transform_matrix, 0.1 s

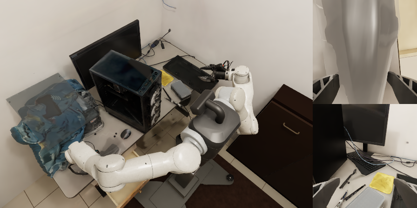R 259 -400 259, 90 37 -23, 38 -92 0, 82. L 434 469 35, 0 1 -100, -97 24 0, 64. Camera -70 463 1194, 35 -43 -83, -77 -64 1
right matrix: 0.212 0.385 0.898 0.259 0.088 -0.923 0.375 -0.400 0.973 -0.001 -0.230 0.259; gripper: 0.082
left matrix: -0.243 -0.970 0.003 0.434 -0.970 0.243 0.007 0.469 -0.008 -0.002 -1.000 0.035; gripper: 0.064

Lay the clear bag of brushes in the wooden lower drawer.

left matrix: -0.248 -0.969 0.004 0.394 -0.969 0.248 0.002 0.454 -0.003 -0.003 -1.000 0.063; gripper: 0.023
